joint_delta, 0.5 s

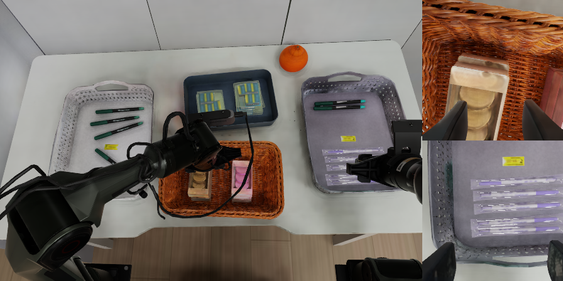R joints -2 52 -35 0 48 0, 218 -313 203, 46 -3 -89, -5 -100 0, 64. L joints -49 104 -70 14 55 -63, 262 49 128, 18 2 -98, 8 -100 0, 37. Camera -2 1 864, 40 4 -92, -3 -100 -6

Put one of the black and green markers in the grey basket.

R500500500500500500501 L664451543433533586499
